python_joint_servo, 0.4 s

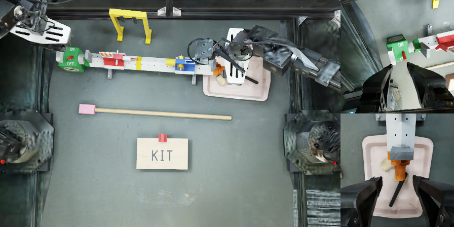R joints -40 5 19 4 61 -37, 224 -176 98, -1 7 -100, 100 -7 -1, 42. L joints 62 -7 24 -3 71 -16, 264 317 146, -1 -5 -100, -21 -98 6, 28. Camera -1 4 897, 10 -1 -99, 0 -100 1
right.servo_j([-0.705, 0.094, 0.339, 0.066, 1.070, -0.644])
right.gripper.move(0.042)
left.servo_j([1.082, -0.114, 0.424, -0.048, 1.236, -0.271])
left.gripper.move(0.028)

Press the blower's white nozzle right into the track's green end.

right.servo_j([-0.706, 0.095, 0.339, 0.066, 1.070, -0.644])
left.servo_j([1.106, -0.109, 0.472, 0.008, 1.198, -0.413])
left.gripper.move(0.029)
